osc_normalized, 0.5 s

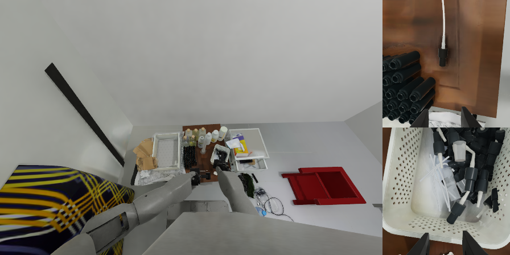R 439 -166 113, 46 -11 -88, -24 -97 0, 27. L 348 23 140, 33 -11 -94, -94 -3 -33, 27. Base. Camera 160 61 1086, 54 0 -84, -1 -100 0

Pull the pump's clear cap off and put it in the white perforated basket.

[-0.115, 0.002, 0.004, -0.003, 0.007, -0.009, 0.38, -0.033, 0.057, 0.091, 0.007, 0.002, 0.009, 0.39, 0.000, 0.000, 0.000]
